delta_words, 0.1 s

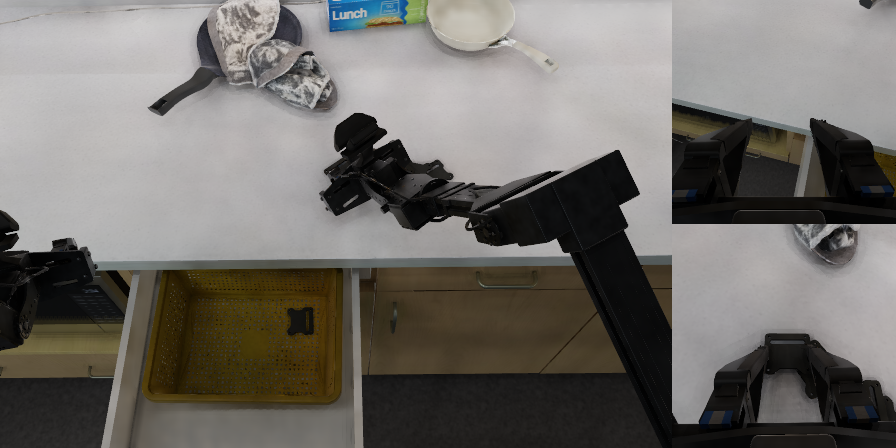R -5 828 585, -40 62 67, 79 -13 59, 40. L -407 722 380, -20 59 78, 97 0 24, 58. Camera 845, -2 87 50, 100 2 0

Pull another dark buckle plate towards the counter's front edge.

R left 3 up 10 away 2 tipaway 1 tipleft 1 close 7 L right 0 tipaway 0 open 1
